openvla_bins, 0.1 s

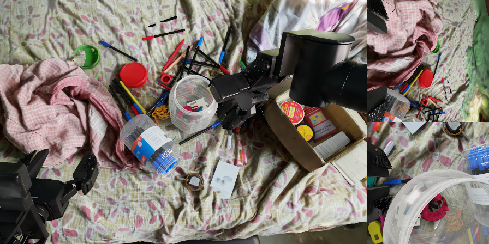R 110 -11 748, -33 45 83, -41 -86 31, 16. L -252 59 594, 3 -59 80, 100 5 0, 82. Camera 753, 0 -32 -95

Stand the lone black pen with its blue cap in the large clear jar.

128 129 132 128 128 128 52 128 128 128 128 128 128 255
